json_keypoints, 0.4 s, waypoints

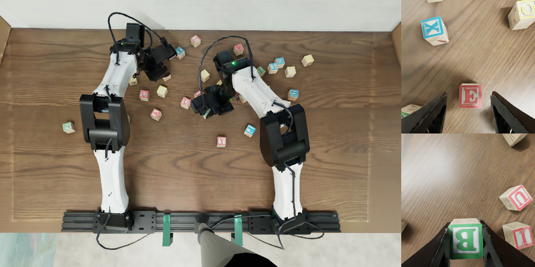R 369 -12 66, -20 45 -87, 87 49 6, 30. L 546 146 60, 31 -43 -85, -84 -55 -3, 49. Camera 29 18 909, 30 -1 -95, 1 -100 1
{"right": {"points": [392.5, -66.4, 170.7, 347.0, -24.1, 65.0, 390.4, 0.4, 67.9]}, "left": {"points": [508.7, 197.5, 161.9, 517.0, 127.1, 59.1, 574.8, 164.8, 61.1]}}

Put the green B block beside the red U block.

{"right": {"points": [392.6, -66.2, 158.1, 348.5, -22.3, 53.8, 381.3, -3.3, 54.8]}, "left": {"points": [508.4, 195.6, 151.3, 513.7, 124.9, 48.4, 572.5, 163.2, 49.0]}}
